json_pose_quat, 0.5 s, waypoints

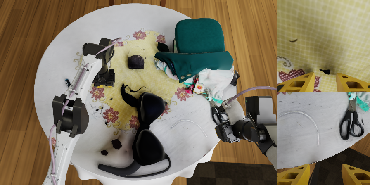R 286 -264 154, 37 18 -91, 43 -90 0, 38. L 503 199 15, -1 0 -100, 9 -100 0, 25. Camera 32 34 904, 45 1 -90, 5 -100 1
{"right": {"position": [0.286, -0.264, 0.154], "rotation": [0.046, -0.954, -0.218, -0.203], "gripper": 0.038}, "left": {"position": [0.503, 0.199, 0.015], "rotation": [0.001, 0.999, 0.043, -0.004], "gripper": 0.025}}

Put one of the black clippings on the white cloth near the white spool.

{"right": {"rotation": [0.048, -0.953, -0.220, -0.201], "gripper": 0.039}, "left": {"position": [0.505, 0.199, 0.013], "rotation": [0.001, 0.999, 0.043, -0.006]}}
